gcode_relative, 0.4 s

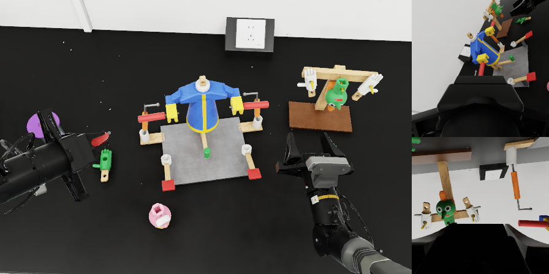R 505 -248 143, 100 0 -5, 0 99 10, 72. L 447 176 259, 64 -64 -43, -72 -30 -62, 13. Camera 135 -4 824, 49 -2 -87, -3 -100 1

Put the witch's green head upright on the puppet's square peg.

T1 G91 G1 X21.0 Y-47.3 Z1.2 A1.9 B-2.6 C-5.3 S72.4
T2 G91 G1 X0.0 Y0.0 Z0.0 A0.0 B0.0 C0.0 S0.0
